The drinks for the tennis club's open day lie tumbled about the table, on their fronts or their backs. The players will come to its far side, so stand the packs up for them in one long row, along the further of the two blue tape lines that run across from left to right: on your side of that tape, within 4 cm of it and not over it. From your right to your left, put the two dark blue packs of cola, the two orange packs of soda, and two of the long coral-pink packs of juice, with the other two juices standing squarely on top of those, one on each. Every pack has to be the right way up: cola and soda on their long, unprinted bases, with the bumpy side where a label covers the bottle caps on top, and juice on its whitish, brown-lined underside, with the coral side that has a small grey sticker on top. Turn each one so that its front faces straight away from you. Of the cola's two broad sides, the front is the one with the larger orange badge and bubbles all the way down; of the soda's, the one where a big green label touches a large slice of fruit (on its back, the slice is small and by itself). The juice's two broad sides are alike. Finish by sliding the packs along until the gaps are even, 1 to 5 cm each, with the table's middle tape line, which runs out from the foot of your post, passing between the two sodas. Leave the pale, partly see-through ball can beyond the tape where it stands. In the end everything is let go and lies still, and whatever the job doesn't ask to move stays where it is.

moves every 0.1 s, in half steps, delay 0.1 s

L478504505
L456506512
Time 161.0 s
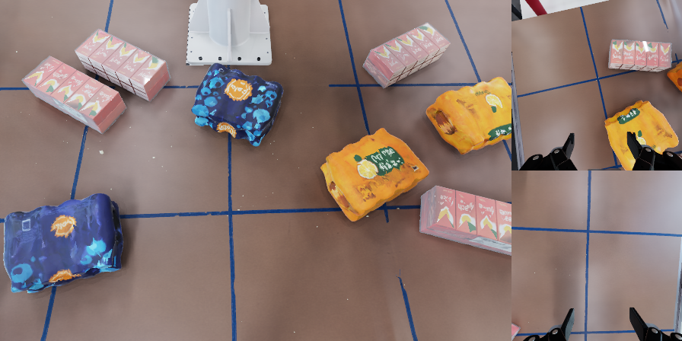C565 R285652346494600504400494492087 L699636358501600491401502516088

L406514526500502500500
L364520539
L321526549497504501500
L292528560497506501500
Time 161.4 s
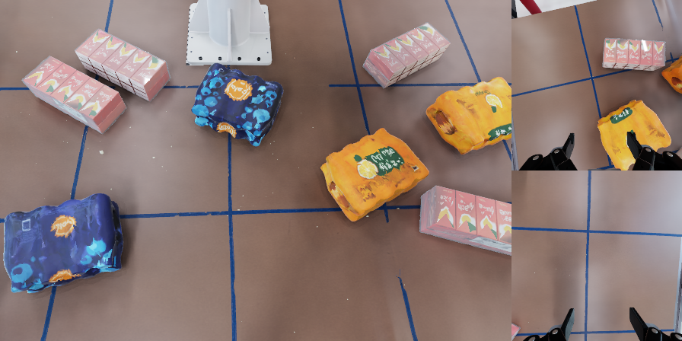C565 R285652346494600504400494492087 L689638361501600491401502516088

L274530564496506503500
L263532568496508503500
L258532570496508503500
L255532571496508503500
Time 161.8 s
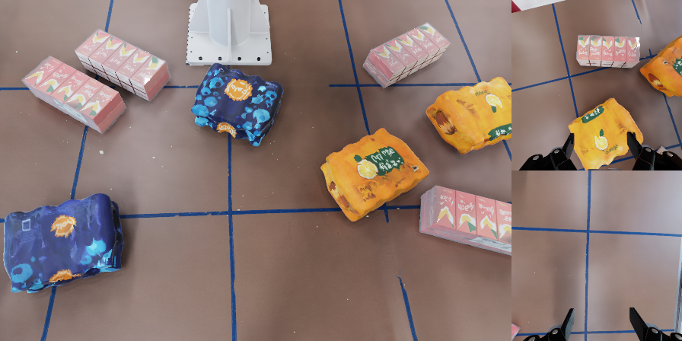C565 R285652346494600504400494492087 L663642368500600490402502519088

L253532570496508503500
L253532570496510503500
L253532570496510503500
L252532572496510503500
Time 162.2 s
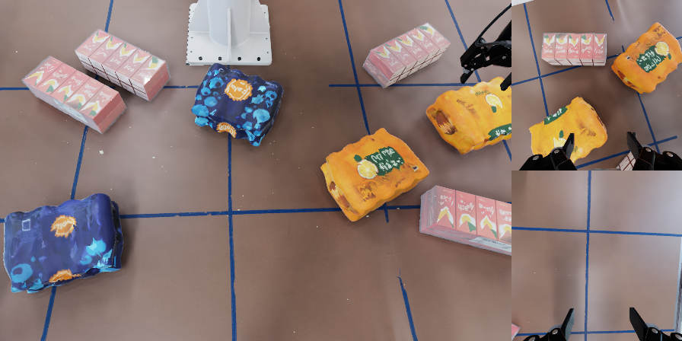C565 R285652346494600504400494492087 L634646376499599489402502522088

L252532572496510505500
L252532572496510505500
L252532572496510505500
L252532572496508503500
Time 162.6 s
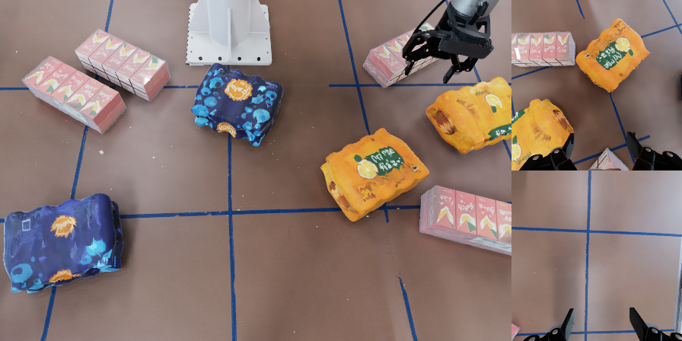C565 R285652346494600504400494492087 L608650383498599488403501526088

L252532572496508503500
L254532573496508503500
L254532573496508503500
L254532573496508503500
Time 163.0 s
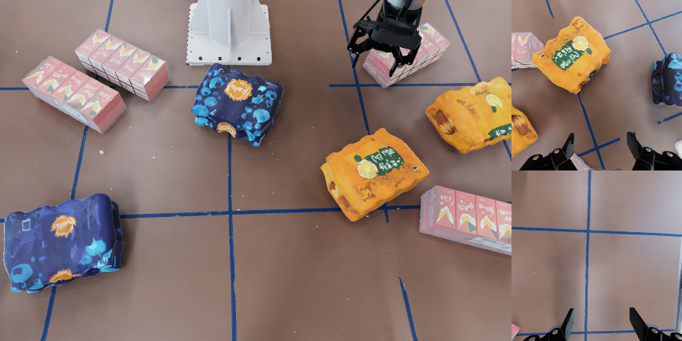C565 R285652346494600504400494492087 L575655392497599486405501530088

L254532573496508503500
L254534573496508503500
L262532570497506501500
L269530569497506501500
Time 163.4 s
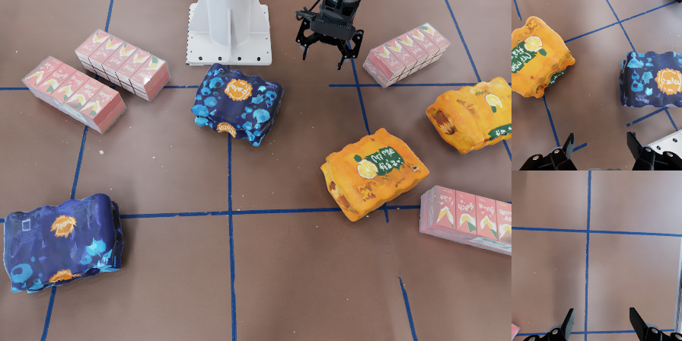C565 R285652346494600504400494492087 L549658399495599485405500533088

L306524558
L340520547
L391512532
L432508521
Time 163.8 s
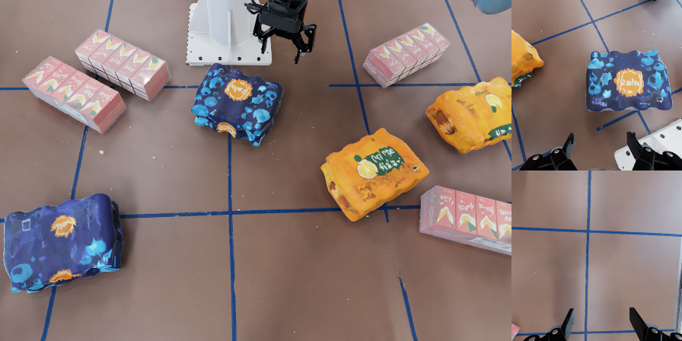C565 R285652346494600504400494492087 L524662406494599484406500535088

L463504511
L481502507
L491502505
L496500503
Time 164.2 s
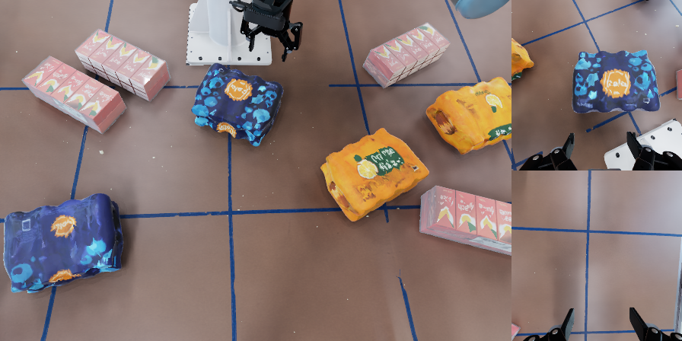C565 R285652346494600504400494492087 L515663409494599484406500535088

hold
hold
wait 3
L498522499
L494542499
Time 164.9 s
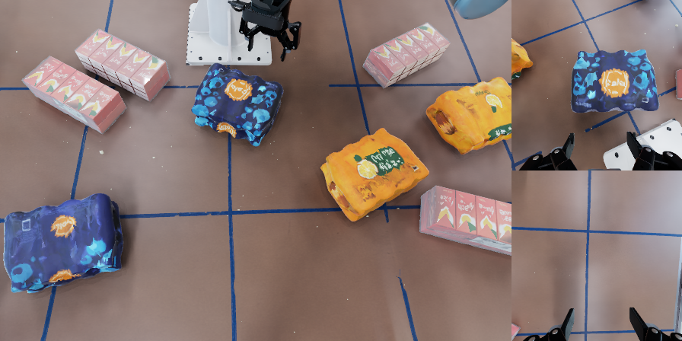C565 R285652346494600504400494492087 L515663409495599484406501535088

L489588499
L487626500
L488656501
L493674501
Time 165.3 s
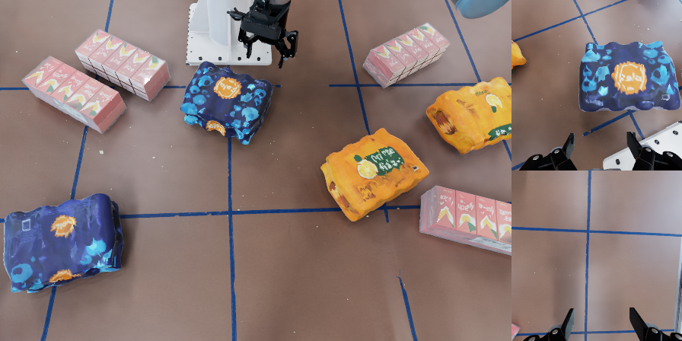C565 R285652346494600504400494492087 L514669409494599484406500535088

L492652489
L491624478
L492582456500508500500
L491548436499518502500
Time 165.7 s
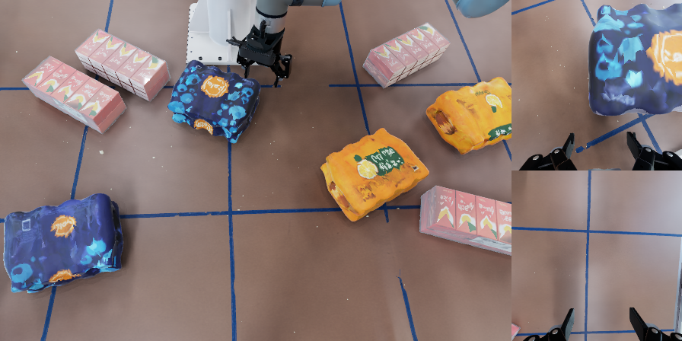C565 R285652346494600504400494492087 L513690408494599484406500535088

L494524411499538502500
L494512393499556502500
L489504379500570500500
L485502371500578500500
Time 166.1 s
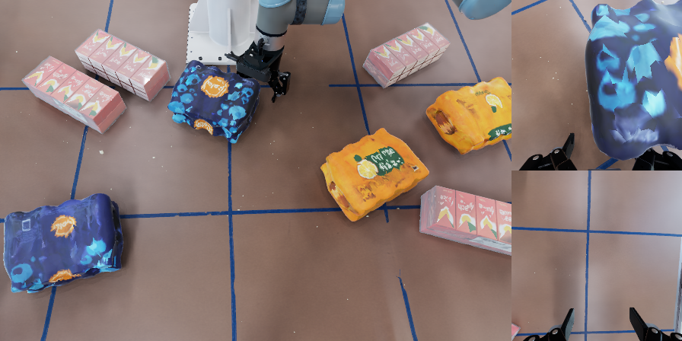C565 R285652346494600504400494492087 L512694401492598484410500544088

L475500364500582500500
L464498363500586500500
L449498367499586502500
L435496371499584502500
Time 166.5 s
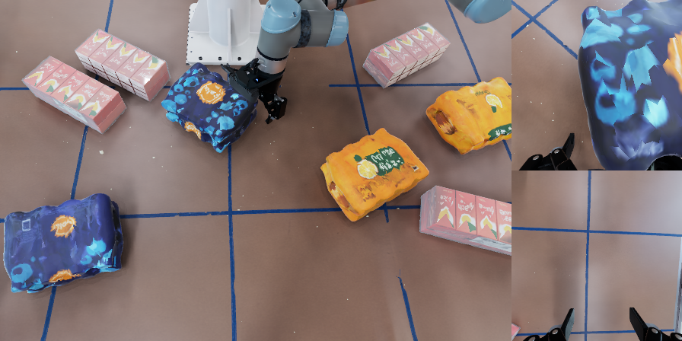C565 R285652346494600504400494492087 L510695384488599489432500574088

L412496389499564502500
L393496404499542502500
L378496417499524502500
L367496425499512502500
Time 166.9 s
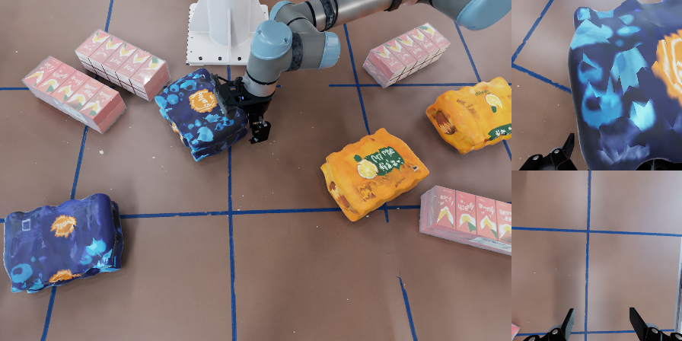C565 R285652346494600504400494492087 L501695370485599493456500590088

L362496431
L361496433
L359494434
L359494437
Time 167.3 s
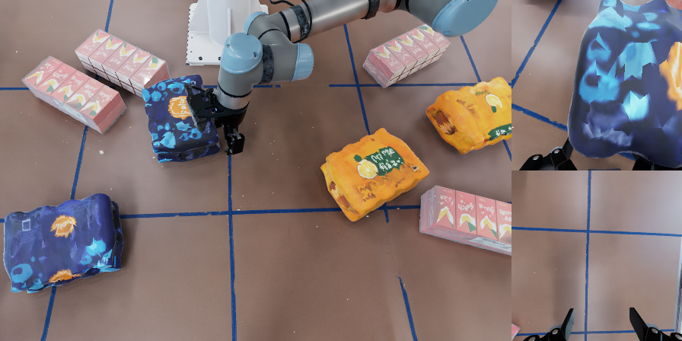C565 R285652346494600504400494492087 L487695363484599493459500591088

L375494438500508500500
L391494441500514500500
L433466459500514500500
L471438477500512500500
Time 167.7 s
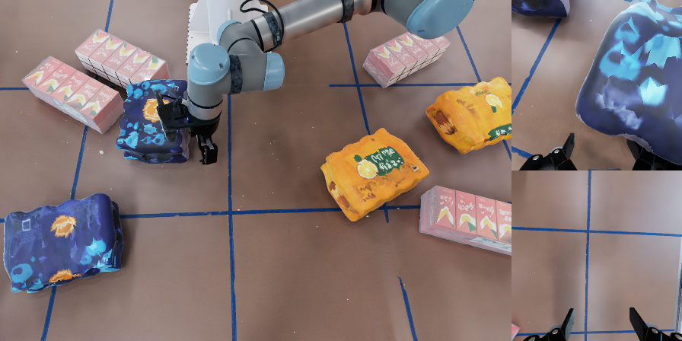C565 R285652346494600504400494492087 L471695355484599494461500592088

L500426482496514500500
L517422479491518500500
L545444453478538500493
L569466426467556500493
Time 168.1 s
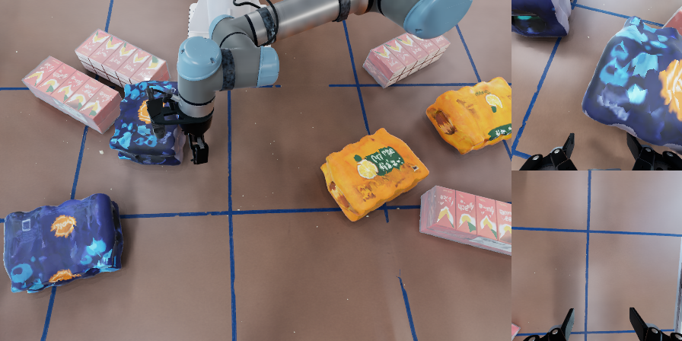C565 R285652346494600504400494492087 L468688353484598494466500594088

R522500500 L592468387451578496473
R544500501502498496500 L611462358442596492473
R598502500502496492500 L623438333433610483460
R641502501502496486500 L630416316429618477460
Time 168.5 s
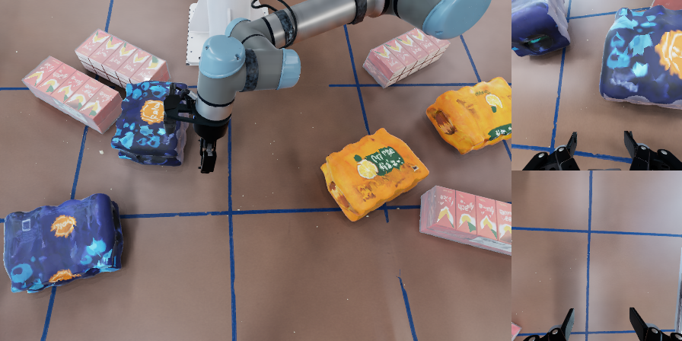C565 R286652346494600504400494492087 L477684343481597484491515598080

R685504503503494479500 L628388313427624467460
R717504502503492475500 L622368315428628461460
R735504504505490471500 L604356335429630453460
R747504503505488467500 L586350353432632447460
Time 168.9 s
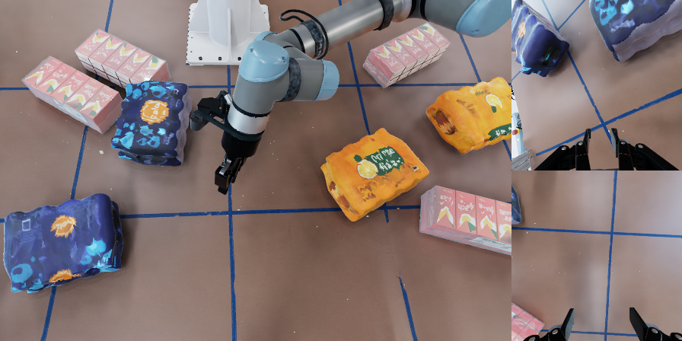C565 R304652346500600505401501490087 L492674322477591466540541582040

R753502504507486463500 L556364392438628448473
R758502504506484461500 L534378425446624447480
R758502504507484459500 L502406468453622451493
R759502507507484459500 L479428503456620452500
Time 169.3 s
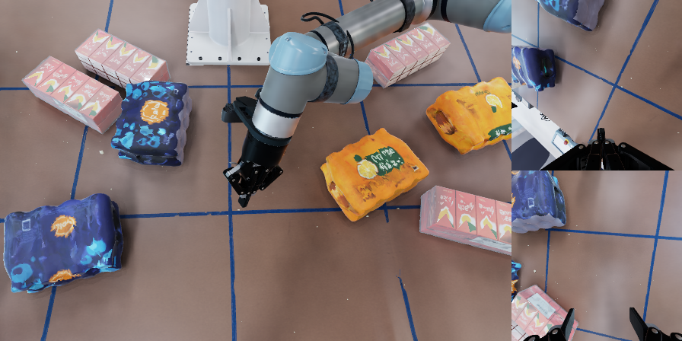C565 R337653346516598508403517484087 L501655305473585454586543529001

R759502507507484459500 L445462554460626454500
R757502506507484459500 L419486594462634455500
R756502508507484459500 L397518641464634460500
R756502508508484460500 L379542677468632465500
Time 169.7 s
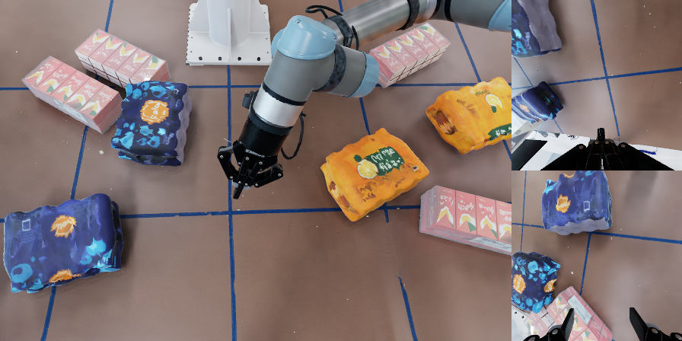C565 R368653346532594512408534478087 L496649309466583456594525475000

R756502508507486461500 L378558703471624473500
R756502508507486463500 L377568718476616480500
R747502508507488468500 L387570721480602486500
R739502506505490471500 L397570719483592490500
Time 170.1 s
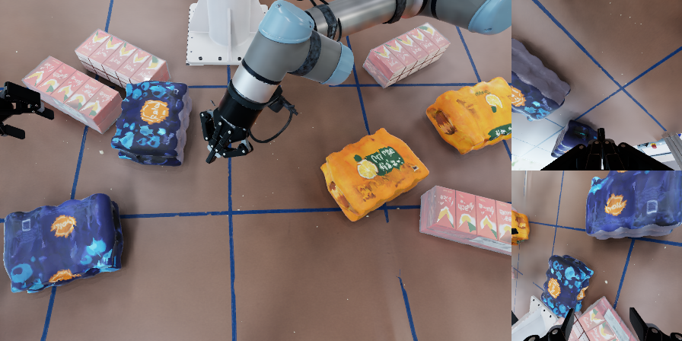C565 R399654346546587516416548474087 L482655332456583466570508429000

R701502506504492478500 L417558691487574494500
R664502506503494484500 L434548661490560497500
R611502505503496490500 L455532612494540499500
R570500502501498494500 L472520571496524500500
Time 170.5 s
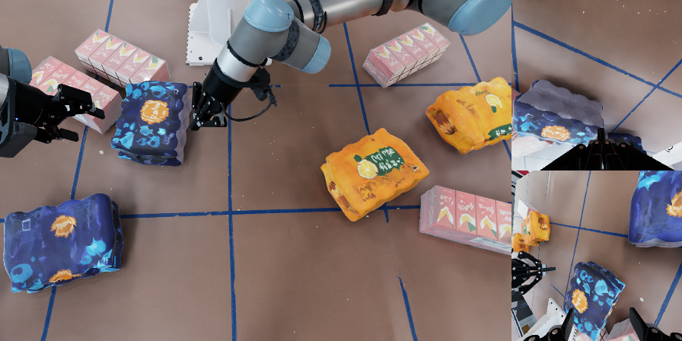C565 R424654347554582520423557472087 L471663355449583477543501410000

R537500502 L485512540497514501500
R520500501 L492506521500506500500
R509500500 L496502509
R504500500 L497500505
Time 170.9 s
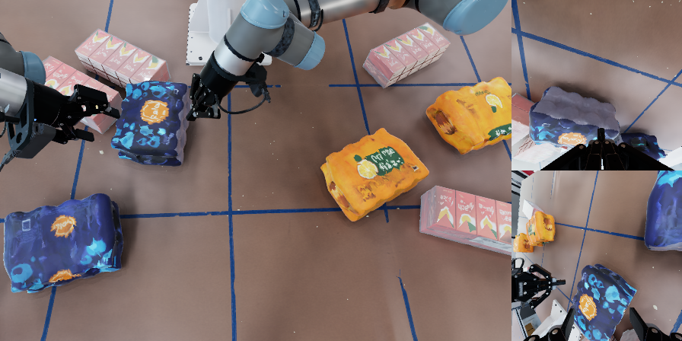C565 R430654347555581520424559472087 L469665361448583480536500407000

hold
hold
hold
hold
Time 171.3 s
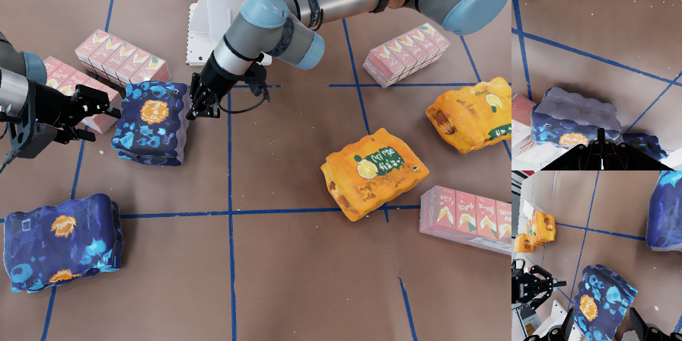C565 R430654347555581520424559472087 L469665362448583481535501406000

hold
L498500499507490503500
L500500500514478507500
L499500502532454511500
L501500503548432516500
L503502504561410521500
L504502502573394524500
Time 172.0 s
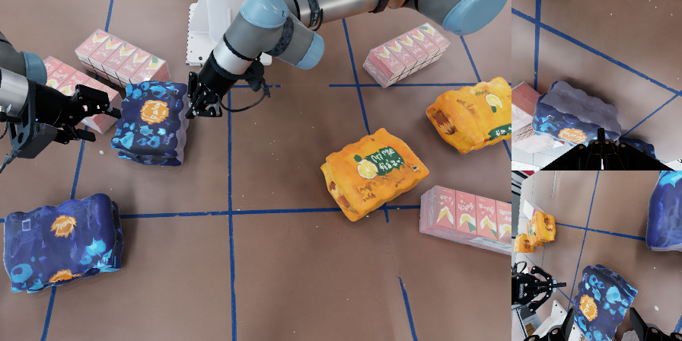C565 R430654347555581520424559472087 L468665362447583482546509412000

L504500500579384525500
L504502500584380525500
L506502501586378524500
L506502501586376524500
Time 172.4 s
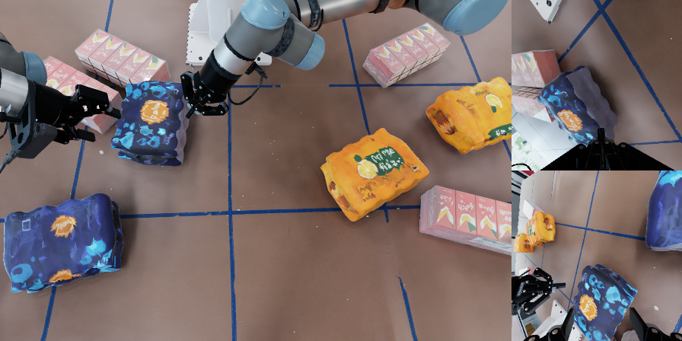C565 R430654347555581520424559472087 L468664363447583484578541453000

L506502501587376522500
L504502500587376522500
L504502500586376519500
L504502500586376519500
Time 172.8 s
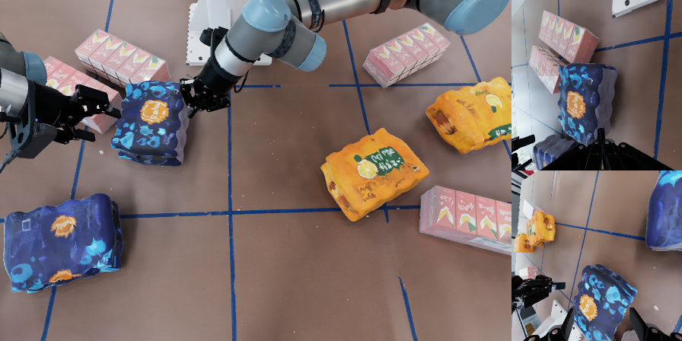C565 R430654347555581520424559472087 L468664364446583487582555514000

L504502500586376519500
L504502500587376517500
L504502500587374517500
L504502500588374516500
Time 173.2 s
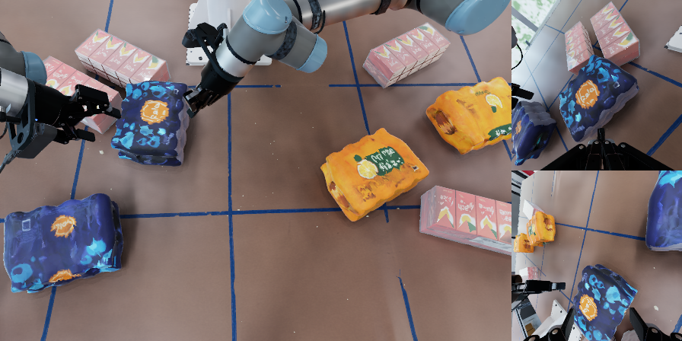C565 R430654347555581520424559472087 L469665365446583489555545570000

L504500500588374516500
L504500500588376516500
L504500500589376514500
L503500499587376513500
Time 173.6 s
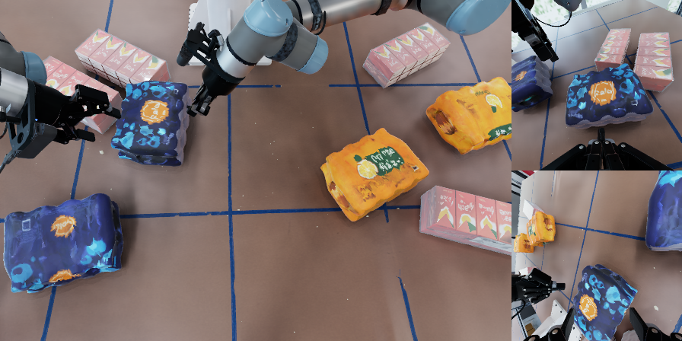C565 R430654347555581520424559472087 L469665365445583491508515599000

L503500499588376511500
L503500499589376509500
L503500499589376509500
L504502500589376509500
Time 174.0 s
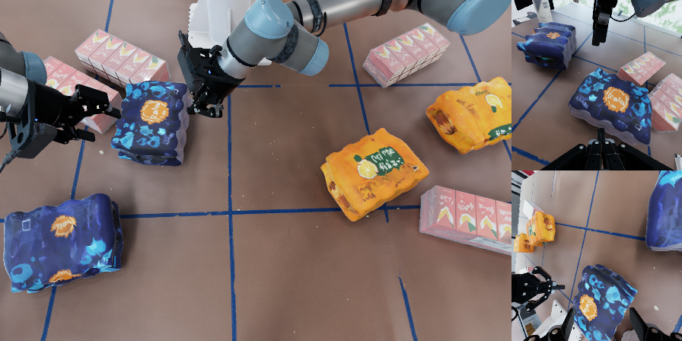C565 R430654347555581520424559472087 L469665366445583494458478588000

L504502500590374508500
L504502500590374508500
L504500500589374505500
L503500499589376505500
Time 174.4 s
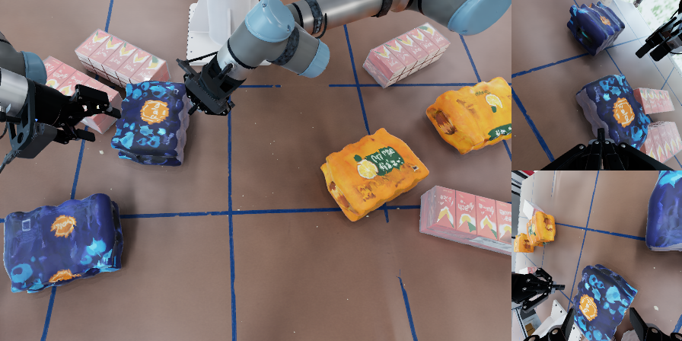C565 R430654347555581520424559472087 L469665366445583496424451542000

L503500499590376503500
L504500500590376503500
L504500500590376501500
L504500500590376501500
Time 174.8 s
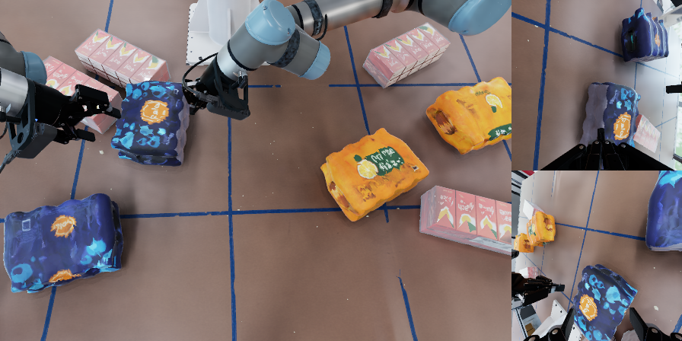C565 R430654347555581520424559472087 L469665367445583499419445480000

R502502523500510500500 L504500502589376499500
R502502547500520500500 L504500502589376499500
R503504595500548500500 L504502502588380498500
R502504634502572501500 L504502502584384496500
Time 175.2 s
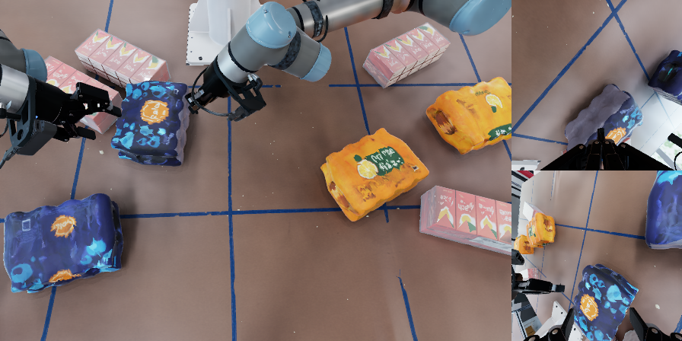C565 R430654349556581518423559474087 L469665367444583502444464425000

R504502639502576501500 L504502500571402496500
R502498634501570498500 L503500499559420497500
R502496597501550498500 L504500497538446499500
R501494563501530498500 L504500497524466501500
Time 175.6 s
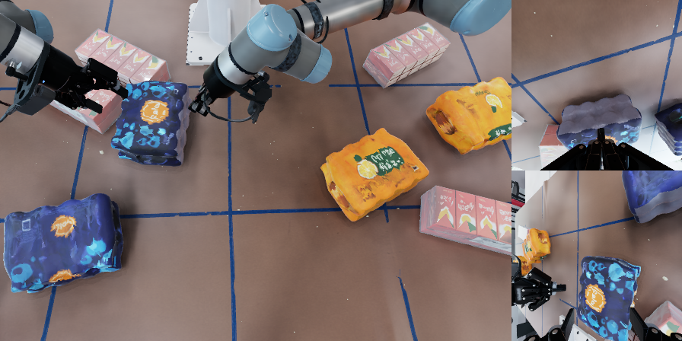C565 R431655365558581502419558497087 L469665368444583504482492402000

R501496536501516498500 L502500496513482500500
R500498518500508500500 L502502496506490501500
R500500509 L504502495
R500500504 L504502495
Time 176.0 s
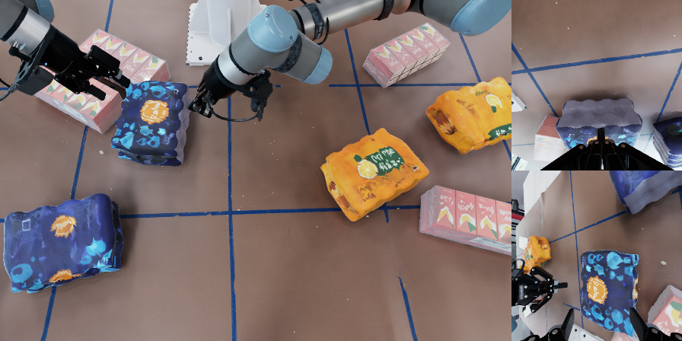C565 R431654370559581496419559505087 L469665368444583505492500400000

L504502495
L504502495
L504502497
hold
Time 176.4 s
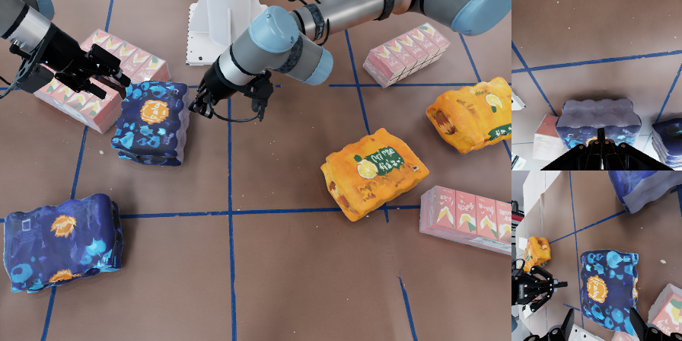C565 R431654371558581496419558506087 L470665368444583504493501400000

hold
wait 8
R501518503 L499516502
R503536504 L498534504
R502574505501498498500 L498574504
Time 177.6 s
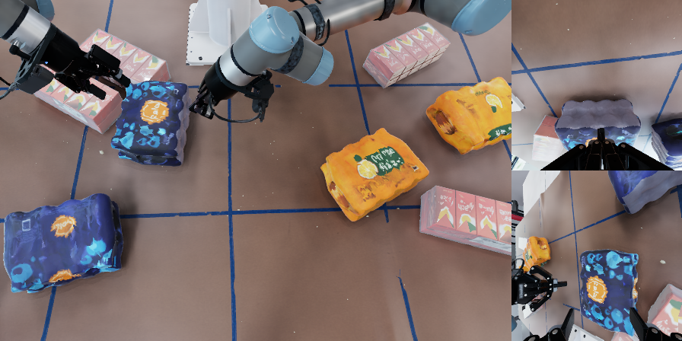C565 R431654371558581496419558506087 L470665368444583504493500400000

R504608506 L497608505
R502628505 L497628505
R502640505 L498638504
R502614505 L498614504
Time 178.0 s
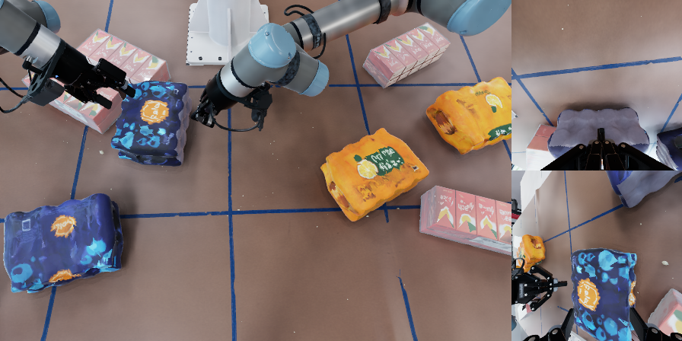C565 R431666371559581496419559505087 L470676368444583504493500400000

R500586504 L498586504
R510554503 L483556503
R517530502 L467532504
R524516501 L462518504
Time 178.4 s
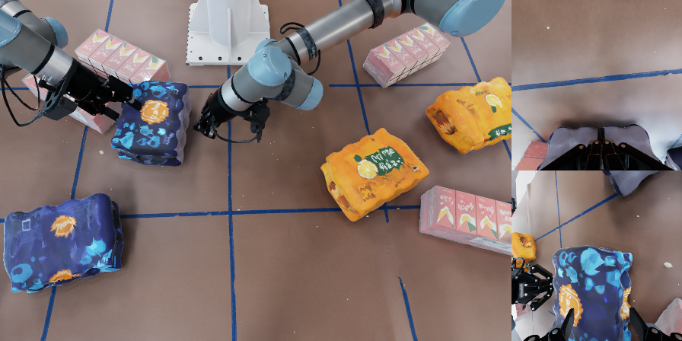C565 R432677371559581496419559505087 L469687368444583504493500400000

R529508500 L462508504
R526498501500500504500 L474506503
R524492501500500509500 L485506504
R526480501501500516500 L495508502501500503500
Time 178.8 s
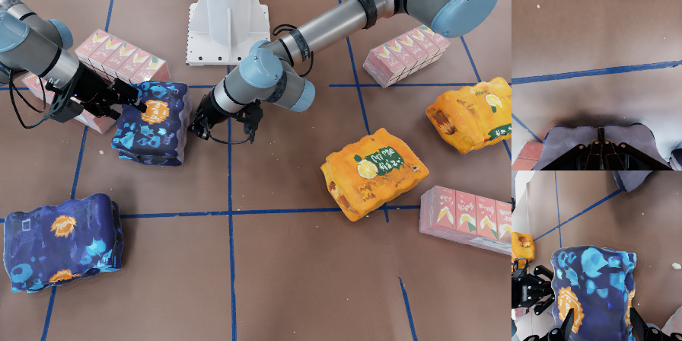C565 R434678371558581496419559505087 L465689368444583504493500400000

R530470501502500519500 L501510503500500504500
R538460500501500525500 L505510503501500507500
R545454499501500529500 L510510503500500509500
R552448498501498534500 L513510502499500511500
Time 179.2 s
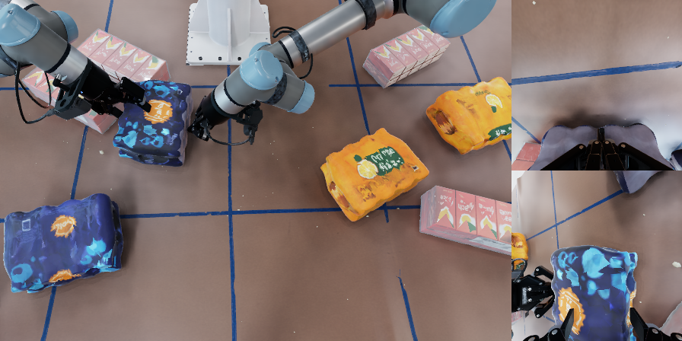C565 R437677371551586497414551506088 L466690368443582504493500400000

R556446498502498537500 L514510502501500512500
R563446499501498538500 L515512501501500512500
R569446500502498541500 L515512501501500512500
R573450500502498541500 L515512501501500512500
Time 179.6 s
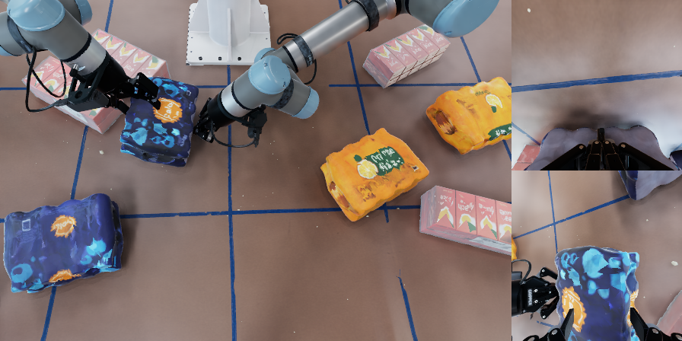C565 R442671370537593498407537507088 L468691368440580504494500400000

R577452501502498541500 L515514501500500513500
R580456501502498541500 L518512500500500513500
R581460501503498539500 L520510501501500512500
R580466501504500538500 L527508500500500509500
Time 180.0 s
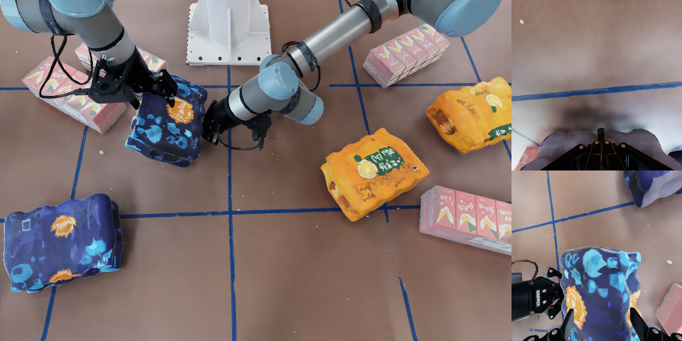C565 R450666370520598499402520507088 L470693368436577504494500400000

R577472501502500537500 L532508498501500507500
R577474501501500529500 L548500497
R577476501502498523500 L562492496
R580478501502498514500 L592472493
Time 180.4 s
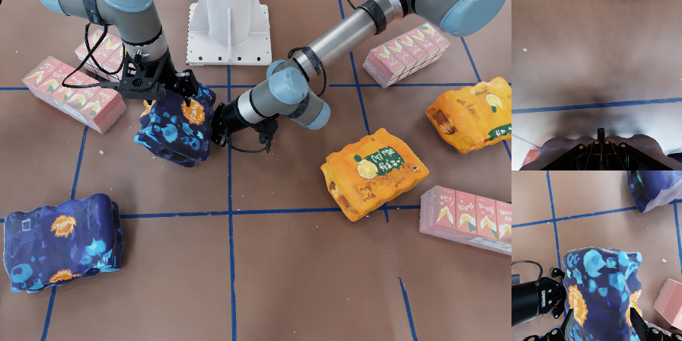C565 R458663369506600500400506507088 L473695368434575504494500400000

R582480500501498507500 L620452491
R589480499 L641438488
R592480498 L657430487
R597484498 L649430490
